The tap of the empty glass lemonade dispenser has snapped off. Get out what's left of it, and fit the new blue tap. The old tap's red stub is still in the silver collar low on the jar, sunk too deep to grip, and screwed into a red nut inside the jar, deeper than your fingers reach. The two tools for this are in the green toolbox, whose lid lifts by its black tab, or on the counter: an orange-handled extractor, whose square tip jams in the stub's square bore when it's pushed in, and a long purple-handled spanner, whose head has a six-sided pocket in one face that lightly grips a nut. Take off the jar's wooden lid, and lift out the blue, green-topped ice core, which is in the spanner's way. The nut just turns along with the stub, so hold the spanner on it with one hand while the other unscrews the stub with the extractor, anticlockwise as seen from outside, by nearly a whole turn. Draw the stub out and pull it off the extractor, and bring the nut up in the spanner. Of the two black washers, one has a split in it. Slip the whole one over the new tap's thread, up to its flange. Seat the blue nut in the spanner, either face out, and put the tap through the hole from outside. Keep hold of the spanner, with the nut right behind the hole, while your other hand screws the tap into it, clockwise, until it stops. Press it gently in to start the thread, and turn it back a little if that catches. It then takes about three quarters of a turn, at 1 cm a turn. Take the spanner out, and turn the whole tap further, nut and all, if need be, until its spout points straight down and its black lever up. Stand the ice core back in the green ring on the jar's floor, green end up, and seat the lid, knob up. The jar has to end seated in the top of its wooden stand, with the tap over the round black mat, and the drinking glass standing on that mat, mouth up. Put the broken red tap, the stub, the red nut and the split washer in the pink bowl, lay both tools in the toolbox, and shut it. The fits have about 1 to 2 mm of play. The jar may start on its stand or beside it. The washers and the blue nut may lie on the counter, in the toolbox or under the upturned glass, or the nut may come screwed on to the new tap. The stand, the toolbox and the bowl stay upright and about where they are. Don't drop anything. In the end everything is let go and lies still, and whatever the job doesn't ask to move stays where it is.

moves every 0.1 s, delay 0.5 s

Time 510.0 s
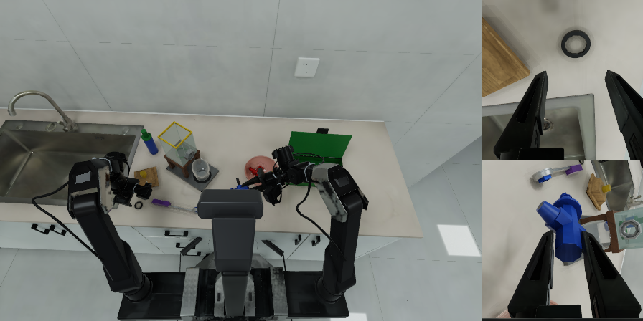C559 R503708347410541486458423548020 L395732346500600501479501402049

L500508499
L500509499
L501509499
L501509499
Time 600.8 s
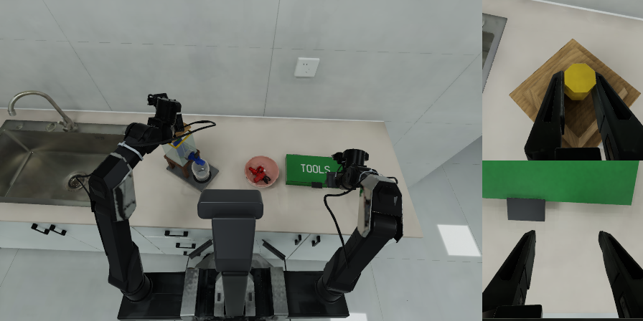C559 R592721360502592539600500496050 L439668395485561578598501518022

L498508504501499501490
L498504508
L499501506
L500502501504500501490
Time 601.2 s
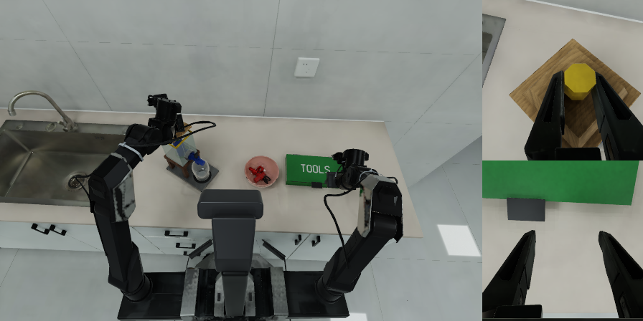C559 R592721360502592539600500496050 L439670395485561578598499519022

L502504499507501502490
L501504497506500502490
L501505496504500501490
L501506496504500501490
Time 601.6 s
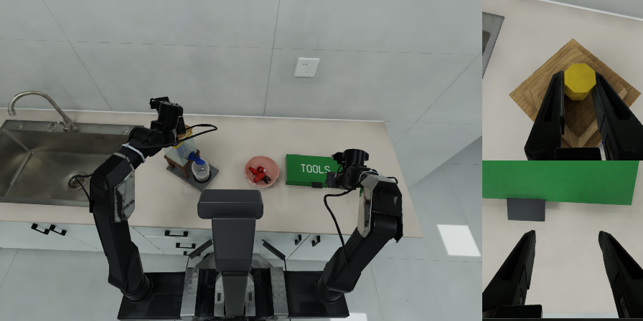C559 R592721360502592539600500496050 L439672396485561578598500519022

L501505496505500501490
L500504497503500501490
L500503499
L500502500
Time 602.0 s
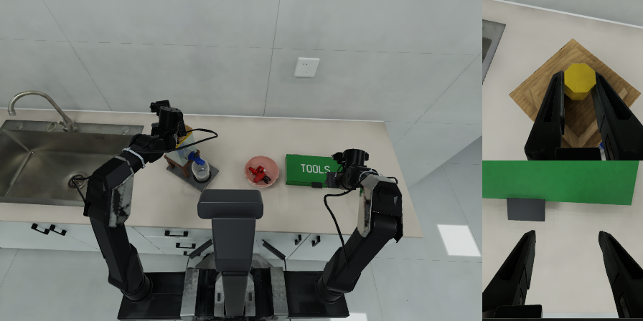C559 R592721360502592539600500496050 L439673395484554583598499519022

L500502500
hold
hold
hold
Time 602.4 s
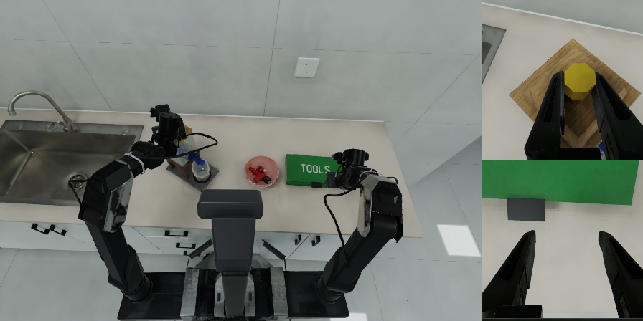C559 R592721360502592539600500496050 L439674394484550585598498520022

L500501500500500501524
L500501500500500501524
L500501500500500500520
hold
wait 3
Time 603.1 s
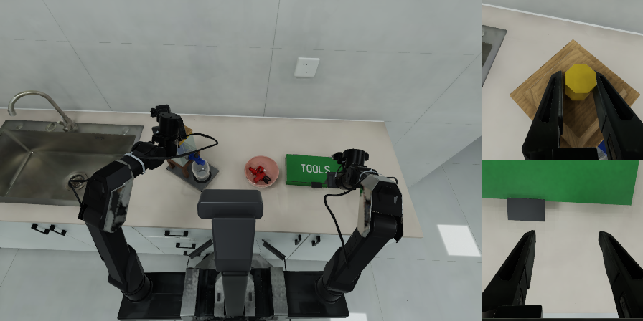C559 R592721360502592539600500496050 L439674394483549585598499520033

L501492495
L502485489
L502475479
L501466472
L498468469
L495474469
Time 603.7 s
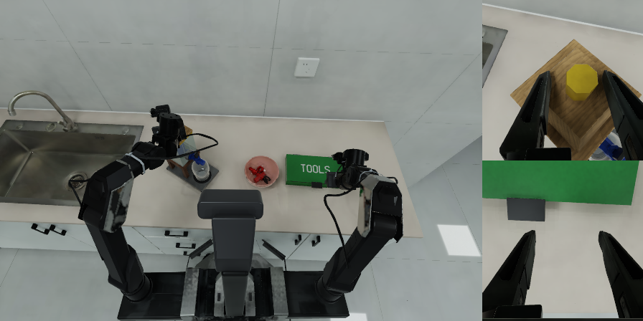C559 R592721360502592539600500496050 L439674394483550585598500520044

L495482476
L496486482
L498492491
L499497496
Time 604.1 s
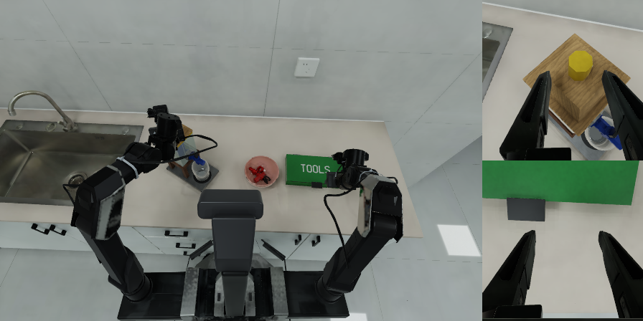C559 R592721360502592539600500496050 L439666386483550585598500520044

hold
hold
hold
hold
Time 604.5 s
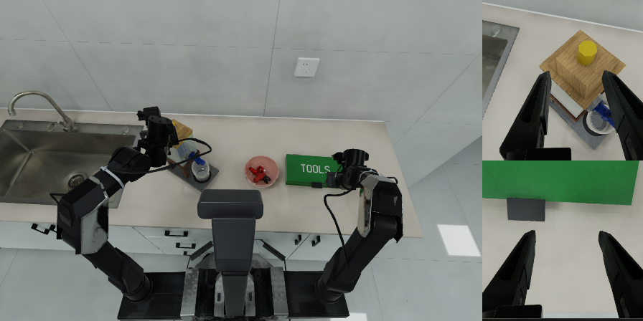C559 R592721360502592539600500496050 L437660378483550585598500519044

hold
hold
hold
hold
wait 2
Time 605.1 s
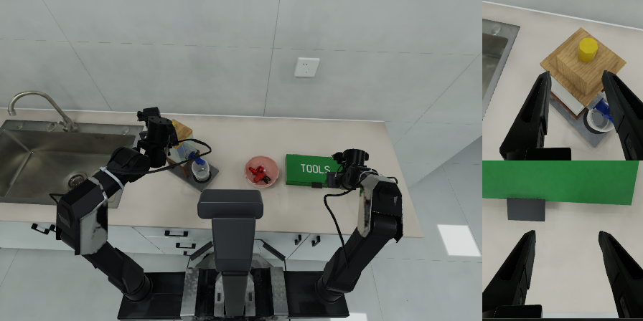C559 R592721360502592539600500496050 L437660377483550585598500519044

hold
hold
hold
hold
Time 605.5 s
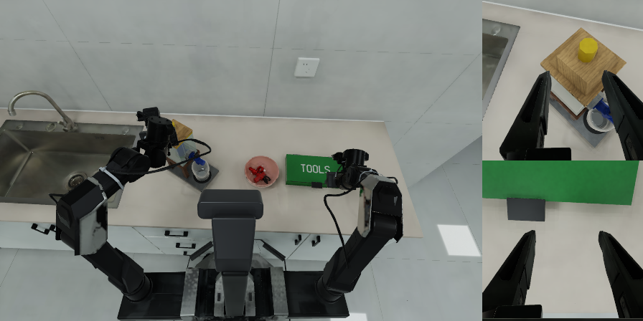C559 R592721360502592539600500496050 L437659377483550585598500519044

done
